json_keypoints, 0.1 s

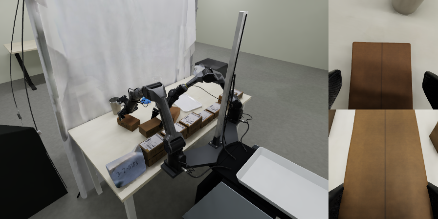R 308 151 70, 1 72 -69, 100 -1 0, 78. L 505 260 85, 50 8 -86, 18 -98 1, 98. Camera -414 759 815, 60 -57 -56, -69 -73 0
{"right": {"points": [307.4, 64.4, 152.8, 259.2, 151.5, 69.8, 357.1, 150.3, 69.5]}, "left": {"points": [444.6, 250.3, 188.0, 515.4, 202.3, 85.4, 494.5, 318.1, 84.2]}}

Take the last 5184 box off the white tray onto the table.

{"right": {"points": [306.6, 63.7, 128.4, 262.5, 149.9, 44.5, 352.2, 148.2, 43.6]}, "left": {"points": [461.3, 254.3, 154.4, 532.5, 206.1, 51.5, 510.2, 323.4, 50.5]}}
